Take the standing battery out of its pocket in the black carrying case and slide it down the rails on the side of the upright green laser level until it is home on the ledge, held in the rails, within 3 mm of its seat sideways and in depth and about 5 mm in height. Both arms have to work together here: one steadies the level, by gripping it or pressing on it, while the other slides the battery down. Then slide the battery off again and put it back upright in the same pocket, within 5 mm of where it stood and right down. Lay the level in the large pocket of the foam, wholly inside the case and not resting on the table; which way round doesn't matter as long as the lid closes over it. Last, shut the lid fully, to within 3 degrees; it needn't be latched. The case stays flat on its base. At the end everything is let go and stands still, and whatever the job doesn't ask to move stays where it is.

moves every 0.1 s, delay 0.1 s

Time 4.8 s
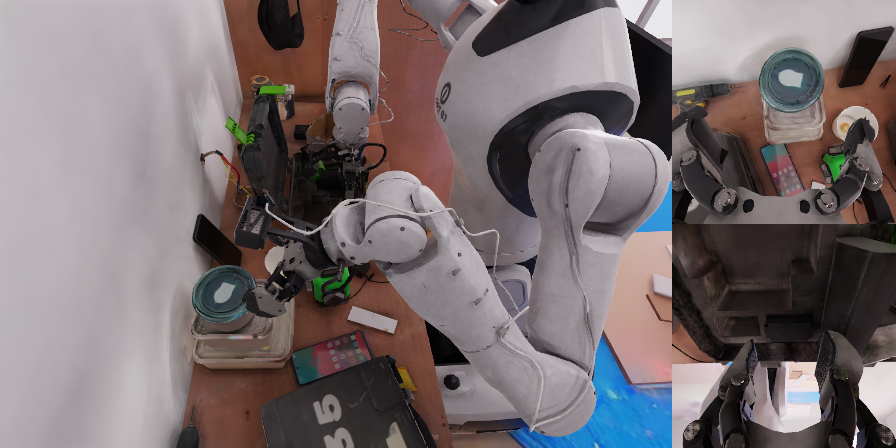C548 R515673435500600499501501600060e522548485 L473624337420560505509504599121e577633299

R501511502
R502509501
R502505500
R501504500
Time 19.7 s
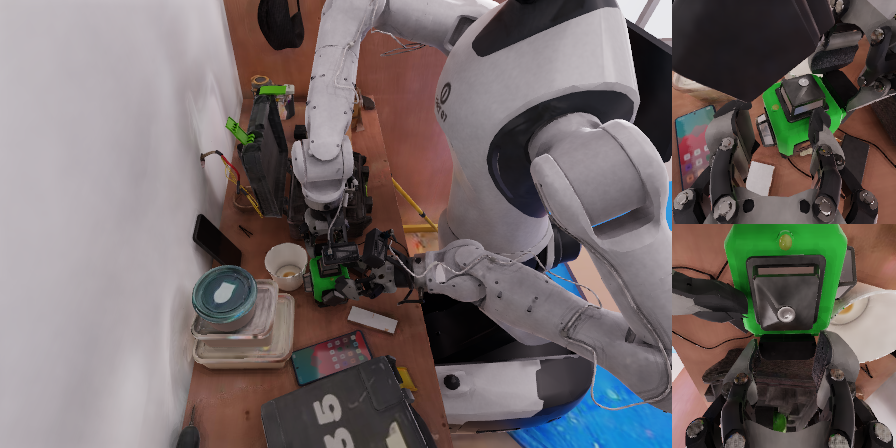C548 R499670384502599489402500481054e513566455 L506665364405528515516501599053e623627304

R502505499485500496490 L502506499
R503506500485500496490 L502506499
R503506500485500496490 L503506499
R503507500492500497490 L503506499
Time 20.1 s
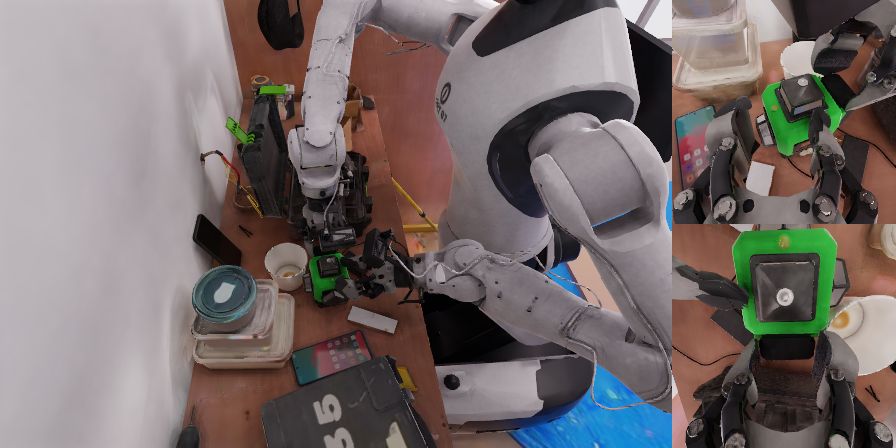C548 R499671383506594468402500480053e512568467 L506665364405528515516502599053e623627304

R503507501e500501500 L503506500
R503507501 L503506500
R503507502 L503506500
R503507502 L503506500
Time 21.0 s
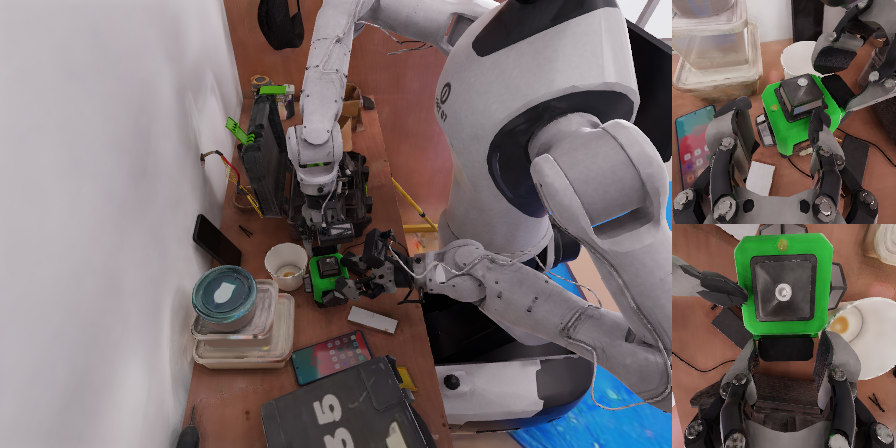C548 R499671383507593463402500481059e511569470 L506665364405528515516502599053e623627304

R502501498 L502506500
R501500497 L503506500
R502500498 L503506500
R502499498 L503506500
R502499498 L502506500
R502500498 L502506500
R502500498 L503506500
R502499498 L503506500
R502499498 L502506500
R502500498 L503506500
R502500498 L503506500
R502499498 L502506500
R502499498 L502506500
R502500498 L503506500
R502500498 L503506500
R502499498 L503506500
R502500500 L502506500
R502501503 L502506500
R502500503499499499484 L503506500
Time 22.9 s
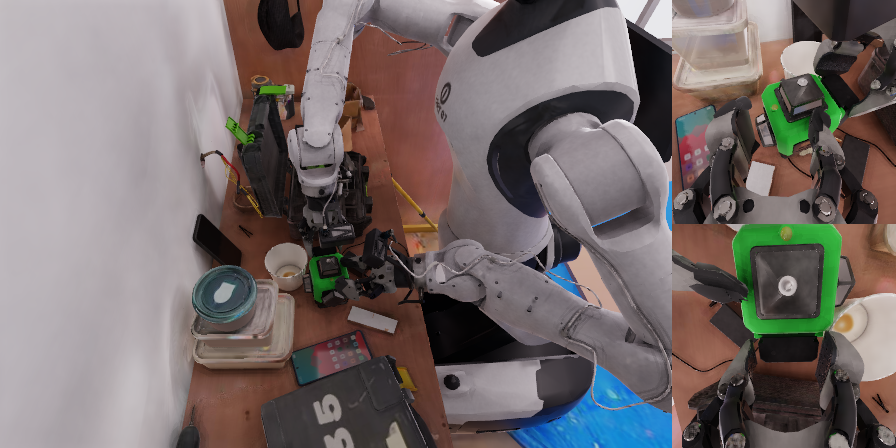C548 R499673384507593464402500481062e511569470 L506665364405528515516502599053e623627304

R501500501499499499484 L503506500
R502500499500500500488 L503506500
R502500499500500500488 L502506500
R502500499500499500488 L502506500
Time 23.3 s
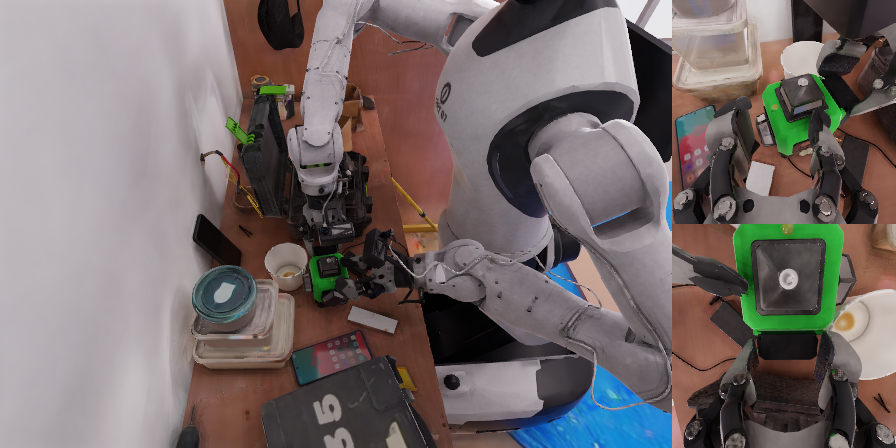C548 R499673385508593463402500481058e511570471 L506665364405528515516502599053e623627304

L503506499
L503506499
L502506500
L502506500
L503506500
L503506499
L502506500
R501494499 L502506500
R501489499 L503506499
R501483499 L503506499
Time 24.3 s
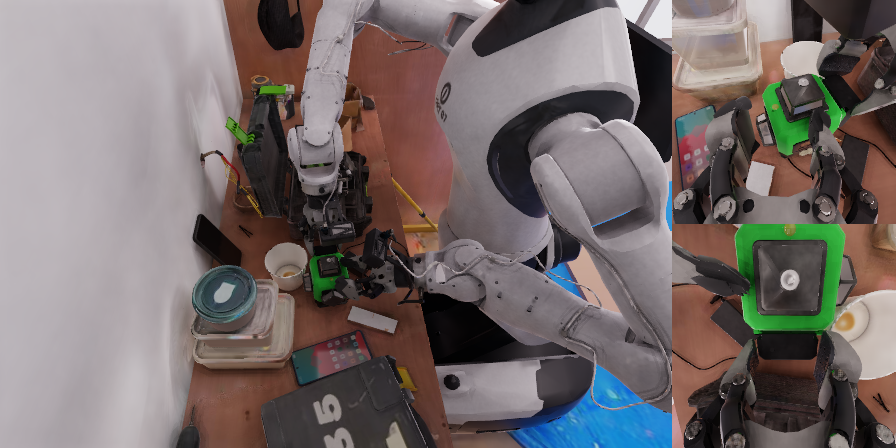C548 R500672385508593464402501480058e512569471 L506665364405528515516502599053e623627304

R499480498e504484501 L502506499
R498474497e505482503 L502506499
R497470498 L502506499
R497468498 L502506499
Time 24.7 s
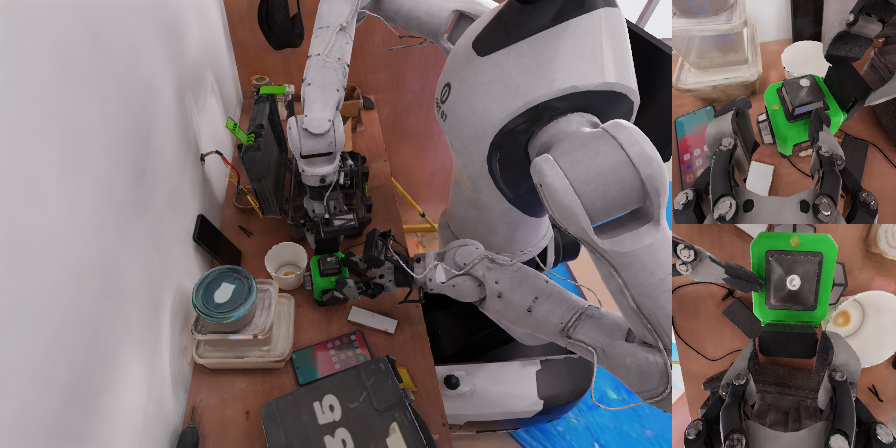C548 R501665385509593464402502480057e513564471 L506665364405528515516501599053e623627304

R496468498 L502506499
R496480498 L502506499
R495491498 L502506499
R497497500 L502506499
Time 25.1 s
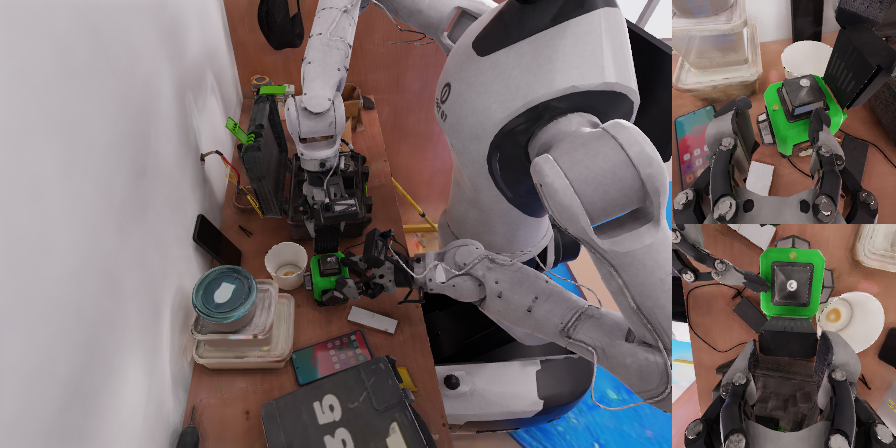C548 R501656385509593464402501479056e515559473 L506665364405528515516501599053e623627304

R497497500 L502506499
R496497500 L502506499
R496497499 L502506499
R496497499 L502506499
R496497499 L502506499
R496497499 L502506499
R496497499 L502506499
R496498500 L502506499
R497499500 L502506499
L502506499
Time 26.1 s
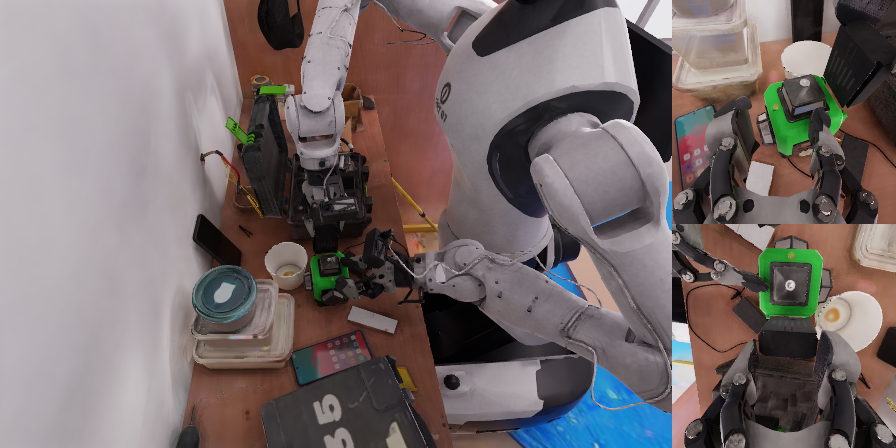C548 R500655385508593464402501480056e515558474 L506665364405528515516501599053e623627304

L502506499
L502506499
L502506499
R499492513500503500490 L502503499
R498484526500505500490 L502501499
R497487523501504500490 L502501499
R501493516501508500490 L502498500
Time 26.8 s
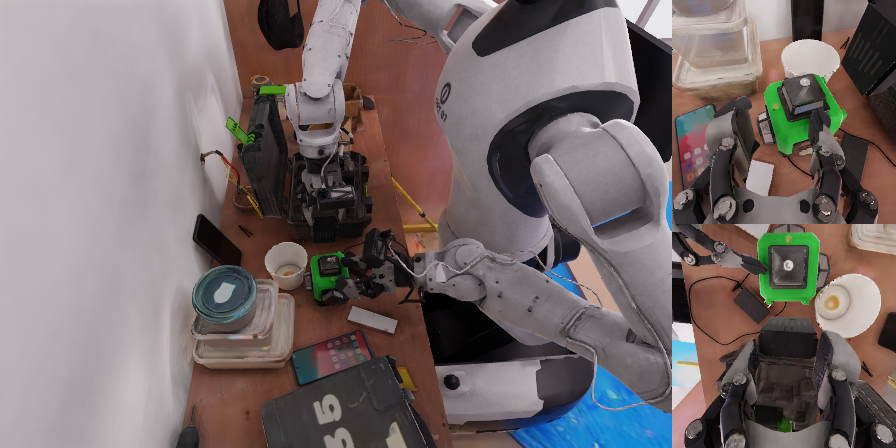C548 R499652390507593463401501484056e517556479 L506665364405529515516501599053e623627304

R505496516502514499490 L501496500
R507498517502516499490 L500495504500498497514
R507499515502517499490 L499494508500496495514
R509500515503517499490 L498493513500496494530
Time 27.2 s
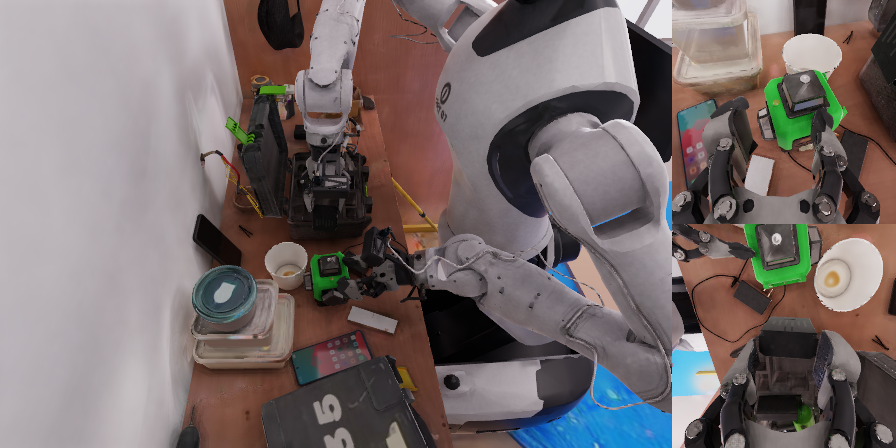C548 R500650396500593464400502505056e519553485 L507665364407534512514502599061e623628305

R509500515503517499490 L497492514500495493523
R509500514502517499490 L497492514501495493534
R508500514502517499490 L496492515501495493523e498520530
R508500514502517499490 L495495512500495495526e501519535
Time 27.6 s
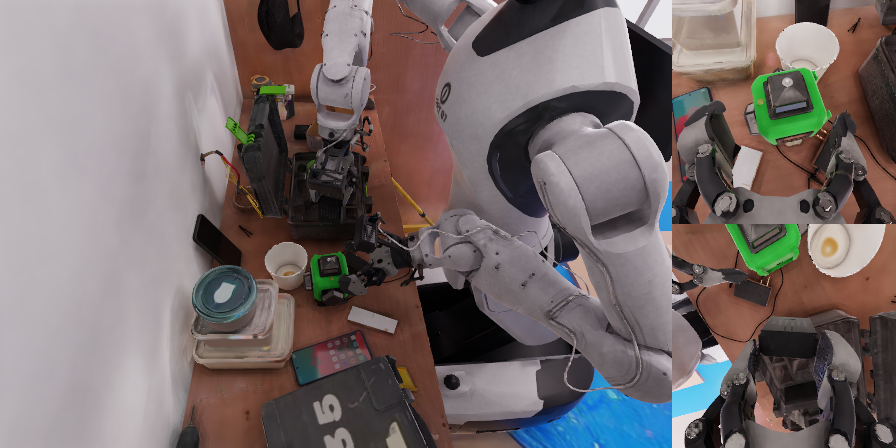C548 R503650402492595469405502531056e521551488 L507665369411545505507502600100e620634311

R508499513502517499490 L494499509501494496515
R508499513502517500490 L491507504501494498508
R508499512501517500490e501505510 L488510501501494500500
R509499512501517499490e500507510 L488511498500495501500e503507525
